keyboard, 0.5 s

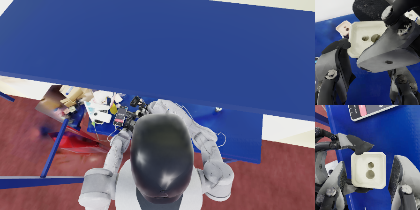R -140 1042 402, -66 74 10, 40 25 88, 56. L -145 1067 394, 38 34 86, 91 4 -41, 43. Camera 1217, -1 91 41, 100 1 0

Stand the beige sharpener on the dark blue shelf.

R> d29 r18 s2 q1 L> a9 s2 x7
